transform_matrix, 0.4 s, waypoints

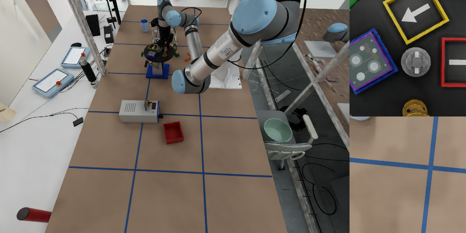R 506 -773 196, -4 2 -100, 10 -100 -3, 87. L 465 16 267, 0 0 -100, -73 -68 0, 40. Camera 377 1107 1048, 1 -55 -83, -100 -3 1
right matrix: 0.995 0.095 -0.042 0.506 0.096 -0.995 0.023 -0.773 -0.040 -0.027 -0.999 0.196; gripper: 0.087
left matrix: 0.684 -0.730 0.000 0.465 -0.730 -0.684 0.003 0.016 -0.002 -0.002 -1.000 0.267; gripper: 0.040

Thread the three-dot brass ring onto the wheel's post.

left matrix: 0.684 -0.729 -0.001 0.465 -0.729 -0.684 0.003 0.016 -0.002 -0.001 -1.000 0.253; gripper: 0.000
